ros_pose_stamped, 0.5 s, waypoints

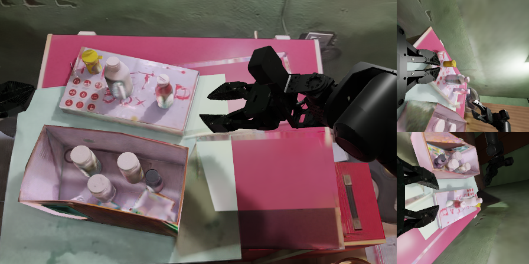R 487 -12 140, 22 76 -61, 94 -34 -7, 46. L 526 377 110, 60 -76 -22, -79 -61 -7, 5. Camera 142 9 851, 38 -1 -93, 3 -100 2
right_pose: {position: {x: 0.4869, y: -0.0116, z: 0.1403}, orientation: {x: -0.744, y: -0.504, z: -0.339, w: 0.279}}
right_gripper: {position: 0.0463}
left_pose: {position: {x: 0.5262, y: 0.3772, z: 0.1100}, orientation: {x: 0.692, y: -0.366, z: 0.570, w: 0.250}}
left_gripper: {position: 0.0055}

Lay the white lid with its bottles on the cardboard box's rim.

right_pose: {position: {x: 0.5002, y: 0.0134, z: 0.0908}, orientation: {x: -0.860, y: -0.256, z: -0.311, w: 0.313}}
right_gripper: {position: 0.0473}
left_pose: {position: {x: 0.5774, y: 0.3632, z: 0.0753}, orientation: {x: 0.769, y: -0.395, z: 0.448, w: 0.228}}
left_gripper: {position: 0.0046}
